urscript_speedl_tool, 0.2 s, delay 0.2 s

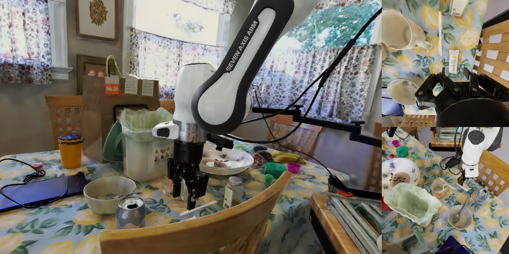R 7 319 533, -1 100 0, 62 0 -79, 62. Camera 408, 2 22 97, 100 -8 0

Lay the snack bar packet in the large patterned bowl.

speedl(in_tool([-0.023, 0.002, 0.154, 0.00, 0.02, 0.07]), a=5)
rq_move(76)
